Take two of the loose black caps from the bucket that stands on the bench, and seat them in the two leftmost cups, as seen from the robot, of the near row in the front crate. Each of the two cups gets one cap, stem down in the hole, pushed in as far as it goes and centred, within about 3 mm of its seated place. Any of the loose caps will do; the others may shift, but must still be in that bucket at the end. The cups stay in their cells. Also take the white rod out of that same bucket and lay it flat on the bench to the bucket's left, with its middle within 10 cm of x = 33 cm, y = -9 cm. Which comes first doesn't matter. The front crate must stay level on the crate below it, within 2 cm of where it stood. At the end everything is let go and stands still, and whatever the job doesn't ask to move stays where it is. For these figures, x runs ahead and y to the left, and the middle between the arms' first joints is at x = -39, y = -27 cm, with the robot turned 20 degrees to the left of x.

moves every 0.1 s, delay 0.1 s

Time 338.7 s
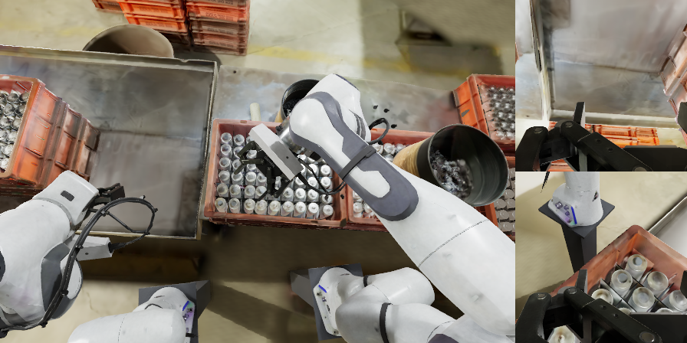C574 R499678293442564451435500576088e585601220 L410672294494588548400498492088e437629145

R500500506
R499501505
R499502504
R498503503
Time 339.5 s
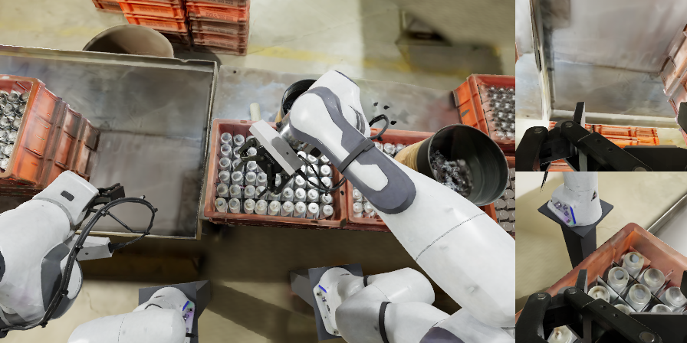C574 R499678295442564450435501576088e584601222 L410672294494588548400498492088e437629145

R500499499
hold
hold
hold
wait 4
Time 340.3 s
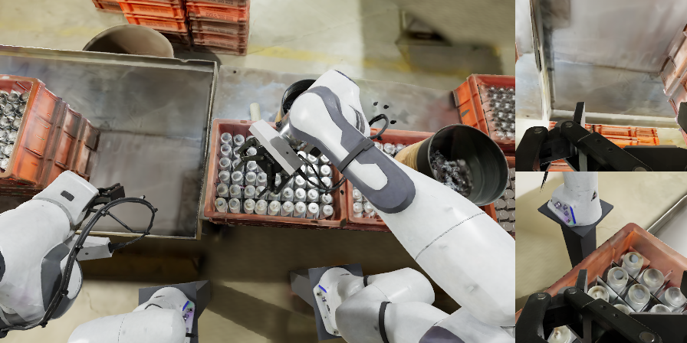C574 R498678295442564450435500576088e584601222 L410672294494588548400498492088e437629145

hold
hold
hold
hold
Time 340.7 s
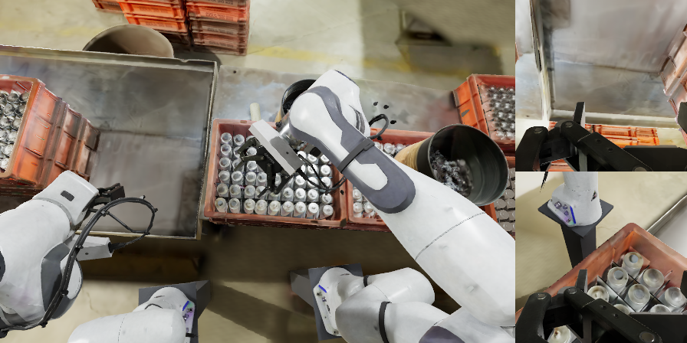C574 R498678295442564450435500576088e584601222 L410672294494588548400498492088e437629145

hold
hold
hold
hold
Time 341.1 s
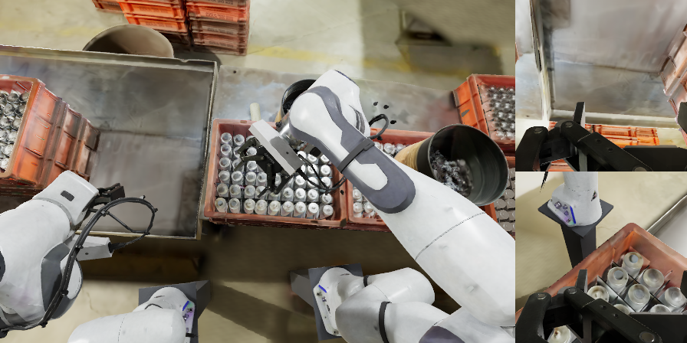C574 R498678295442564450435500576088e584601222 L410672294494588548400498492088e437629145

hold
hold
hold
hold
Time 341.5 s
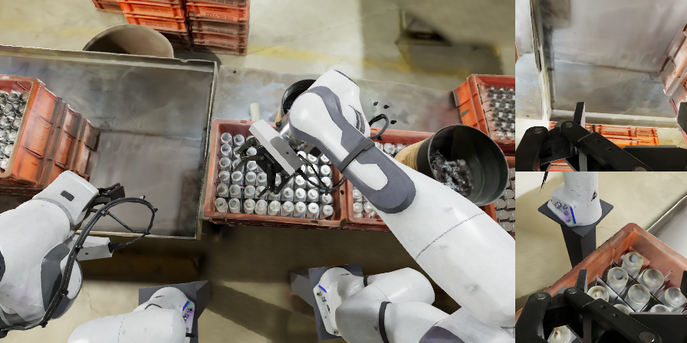C574 R498678295442564450435500576088e584601222 L410672294494588548400498492088e437629145

done
